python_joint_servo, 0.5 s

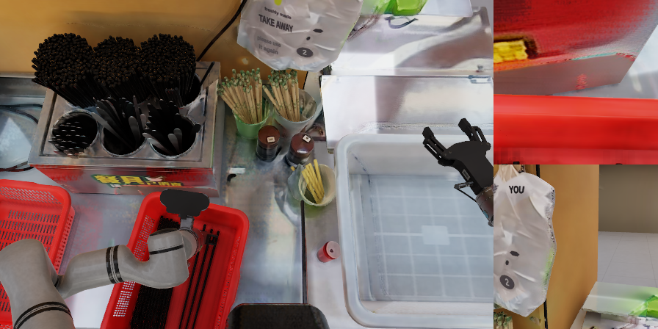R joints 1 108 -42 -122 -110 -76 150, 424 -338 338, 93 22 -29, 23 -97 1, 66. L joints -37 -91 142 113 144 80 -251, 285 147 32, 26 -5 -96, -22 -98 0, 6. Camera 122 37 975, 35 0 -94, 0 -100 0
right.servo_j([0.011, 1.890, -0.733, -2.131, -1.923, -1.321, 2.621])
right.gripper.move(0.066)
left.servo_j([-0.650, -1.580, 2.475, 1.966, 2.518, 1.397, -4.382])
left.gripper.move(0.006)

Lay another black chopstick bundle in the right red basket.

left.servo_j([-0.633, -1.583, 2.484, 1.975, 2.550, 1.388, -4.388])
left.gripper.move(0.018)
